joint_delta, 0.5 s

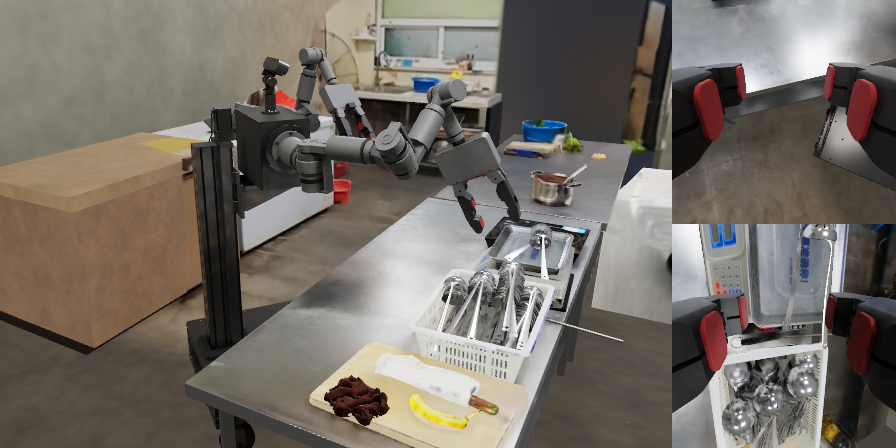R joints 5 29 39 -86 64 113 -30, 616 -635 260, 43 -23 -87, 56 -69 46, 106. L joints -166 -81 104 -98 -74 125 0, 545 196 349, 20 -58 -79, -94 -35 1, 106. Torso joints 513. Base. Camera -574 -2053 900, 38 86 -34, 91 -40 0

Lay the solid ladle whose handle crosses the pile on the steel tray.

R499497499498501500499499 L500500500500500500500499 B500500500
